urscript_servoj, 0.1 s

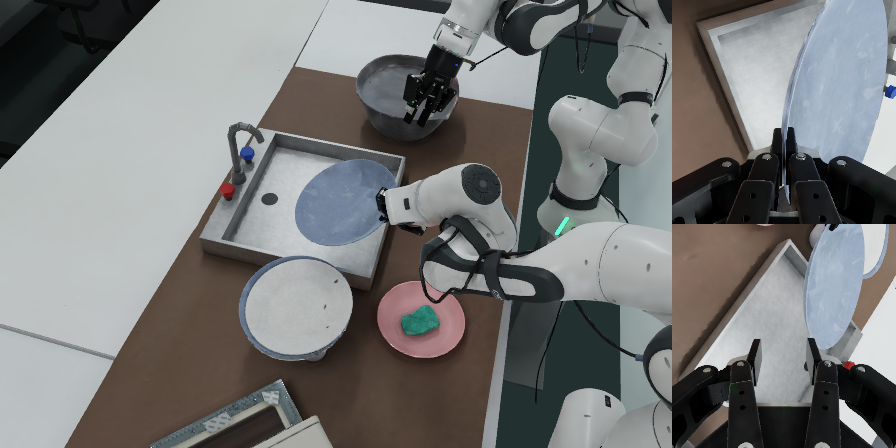R joints 66 -50 -40 -141 -17 130 -97, 426 -211 332, 26 49 -83, 64 56 53, 42. L joints -6 -21 -43 -140 -20 161 -109, 433 4 238, 49 -35 -80, 82 -12 56, 5. Camera 301 799 1192, 19 -60 -77, -96 -29 0
servoj([1.1491, -0.8782, -0.7036, -2.4545, -0.2979, 2.2693, -1.6996]) # right
rq_move(133) # right
servoj([-0.1018, -0.3636, -0.7530, -2.4352, -0.3404, 2.8082, -1.8951]) # left
rq_move(241) # left

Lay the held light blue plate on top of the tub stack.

servoj([1.1315, -0.8868, -0.6523, -2.3795, -0.2873, 2.1516, -1.6823]) # right
rq_move(14) # right
servoj([0.0119, -0.4788, -0.8313, -2.5212, -0.2809, 2.8156, -2.0209]) # left
rq_move(255) # left
